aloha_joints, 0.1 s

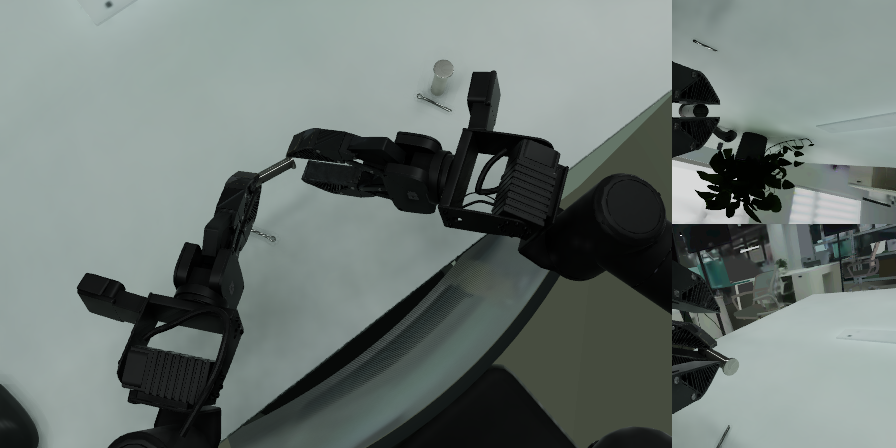R joints 12 -26 7 -117 -124 14 -29, 472 -110 172, 75 56 -36, -39 -7 -92, 46. L joints -10 17 -26 -94 118 24 27, 499 -42 143, 58 -74 -35, 34 -18 93, 13. Camera 223 40 1002, 20 -15 -97, -61 -79 0
[-0.176, 0.302, -0.449, -1.648, 2.058, 0.427, 0.468, 0.12, 0.209, -0.449, 0.118, -2.033, -2.162, 0.245, -0.498, 0.42]

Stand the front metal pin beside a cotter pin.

[-0.159, 0.280, -0.441, -1.629, 2.101, 0.406, 0.444, 0.00, 0.213, -0.429, 0.112, -1.997, -2.222, 0.251, -0.481, 0.43]
